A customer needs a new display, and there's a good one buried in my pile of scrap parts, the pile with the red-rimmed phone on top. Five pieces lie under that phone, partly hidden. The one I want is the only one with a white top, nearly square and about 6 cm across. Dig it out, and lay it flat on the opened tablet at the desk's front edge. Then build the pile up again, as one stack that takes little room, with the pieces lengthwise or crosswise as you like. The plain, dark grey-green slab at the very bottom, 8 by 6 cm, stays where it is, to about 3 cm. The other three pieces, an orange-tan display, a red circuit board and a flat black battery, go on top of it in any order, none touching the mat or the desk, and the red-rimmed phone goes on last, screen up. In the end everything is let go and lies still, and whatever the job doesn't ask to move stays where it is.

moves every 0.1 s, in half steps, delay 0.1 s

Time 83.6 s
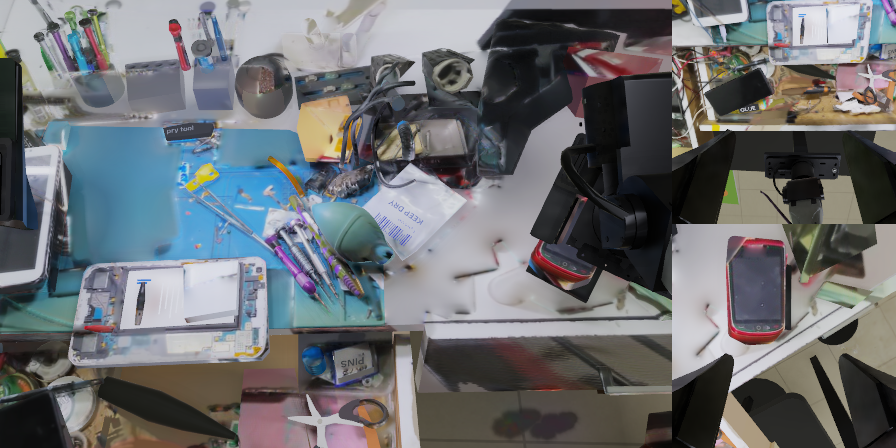C557 R564648338533579552584500446087 L434601318500588547600499501087

R503498492505504495500
R503498492504504497500
R503498492504504497500
R503498494
R502496498
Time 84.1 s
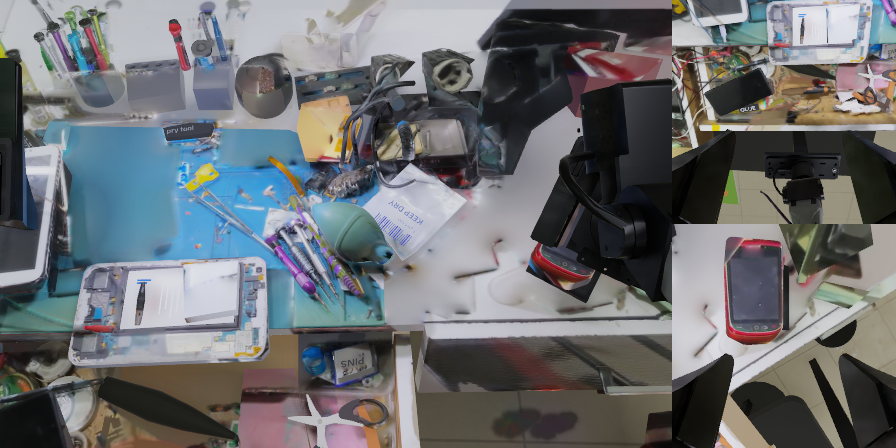C557 R564648337534578553584500446087 L434601318500588547600499501087

hold
hold
hold
hold
hold
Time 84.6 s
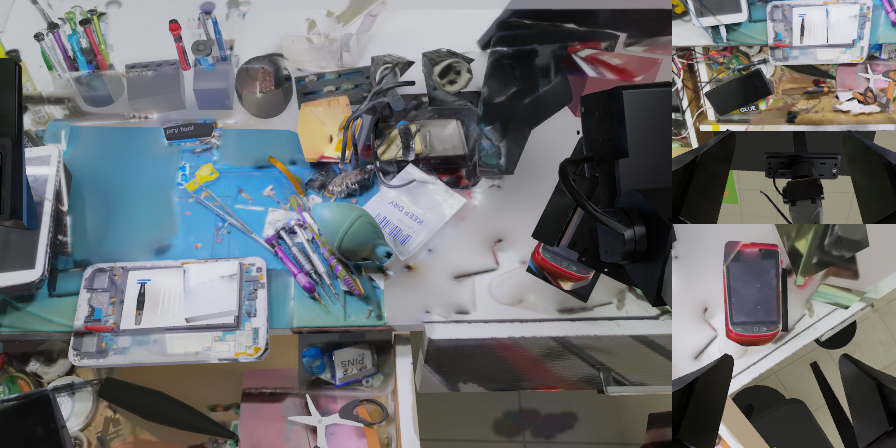C557 R564648337536577554583500445087 L434601318500588547600499501087

hold
hold
hold
hold
hold
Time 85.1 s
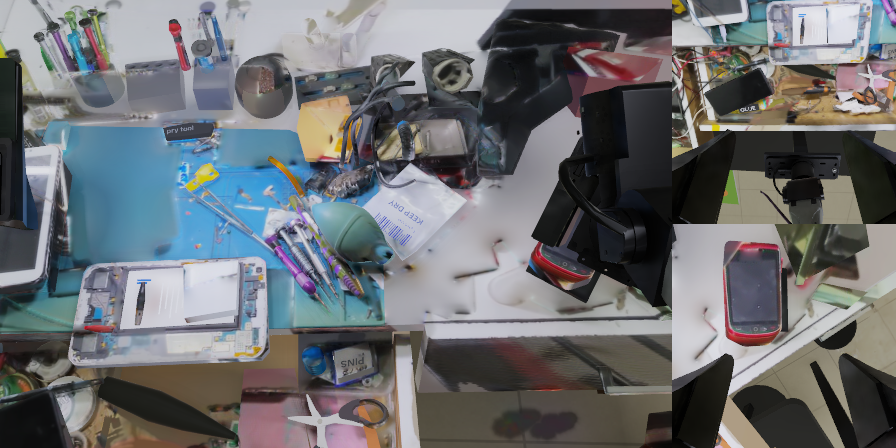C557 R564648337536577554583500445087 L434601318500588547600499501087

hold
hold
hold
hold
hold
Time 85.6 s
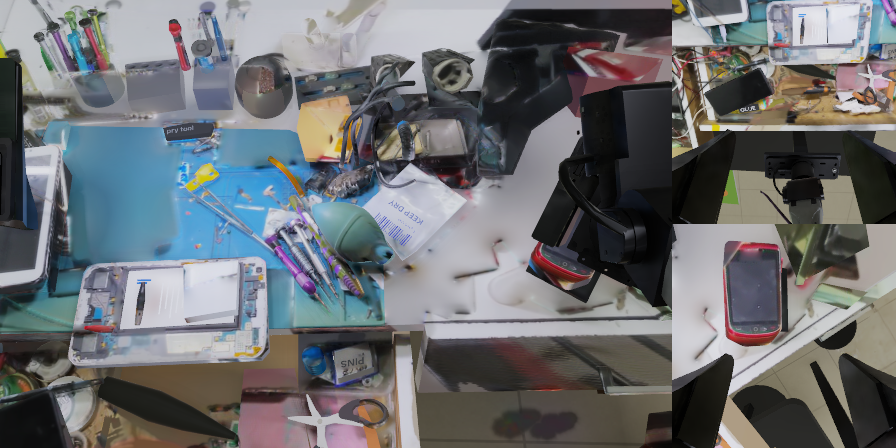C557 R564648337536577554583500445087 L434601318500588547600499501087

done
